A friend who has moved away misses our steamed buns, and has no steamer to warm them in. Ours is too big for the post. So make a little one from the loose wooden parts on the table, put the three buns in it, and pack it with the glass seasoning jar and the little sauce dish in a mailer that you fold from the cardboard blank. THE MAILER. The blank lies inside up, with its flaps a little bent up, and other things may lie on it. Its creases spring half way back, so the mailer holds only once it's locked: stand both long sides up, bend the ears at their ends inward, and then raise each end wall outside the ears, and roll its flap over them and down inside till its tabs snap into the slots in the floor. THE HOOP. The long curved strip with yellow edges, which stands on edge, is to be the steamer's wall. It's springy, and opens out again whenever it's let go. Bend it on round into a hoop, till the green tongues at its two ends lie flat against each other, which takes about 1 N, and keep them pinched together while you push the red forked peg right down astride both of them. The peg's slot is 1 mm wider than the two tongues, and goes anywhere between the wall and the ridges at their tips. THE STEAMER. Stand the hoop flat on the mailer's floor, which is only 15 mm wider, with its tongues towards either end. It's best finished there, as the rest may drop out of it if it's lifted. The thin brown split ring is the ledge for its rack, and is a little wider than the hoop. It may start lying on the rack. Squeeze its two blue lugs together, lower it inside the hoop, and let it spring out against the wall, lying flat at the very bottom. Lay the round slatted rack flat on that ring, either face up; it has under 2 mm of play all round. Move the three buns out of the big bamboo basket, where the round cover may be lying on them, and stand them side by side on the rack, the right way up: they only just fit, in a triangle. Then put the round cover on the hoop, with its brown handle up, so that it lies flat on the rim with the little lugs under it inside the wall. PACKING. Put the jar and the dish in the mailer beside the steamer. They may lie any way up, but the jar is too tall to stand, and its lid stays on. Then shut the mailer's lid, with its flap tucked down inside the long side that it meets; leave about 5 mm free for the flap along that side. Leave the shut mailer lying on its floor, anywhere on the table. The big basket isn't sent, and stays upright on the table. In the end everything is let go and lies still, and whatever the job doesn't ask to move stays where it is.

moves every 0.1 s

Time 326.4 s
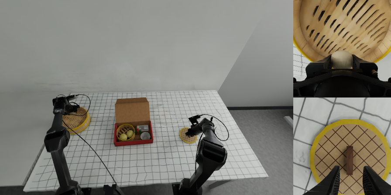C546 R584715366490596525591499541028 L360708403488594533409503459044

L572472477497495497500
L582488475494496497500
L582495474494495498500
L580497472495494499500
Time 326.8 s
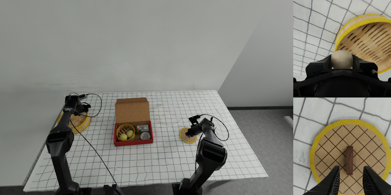C546 R584715366490596525591499541028 L386702396489596527411503454044

L579496472497494499500
L579495472499495500500
L579494472501496500500
L578494472502496501500
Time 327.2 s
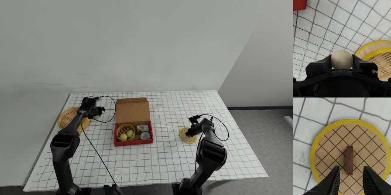C546 R584715366490596525591499541028 L413700387488596524414502450044

L578494473504497500500
L577494473505498500500
L577495472505500499500
L577494473506501498500
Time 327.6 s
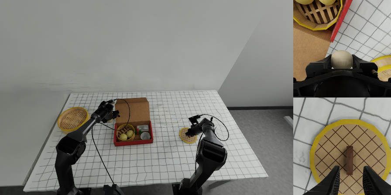C546 R584715366490596525591499541028 L440699380487595529414504449044

L573501474505502499500
L568507475504502499500
L544520483501500502500
L524531491498498504500
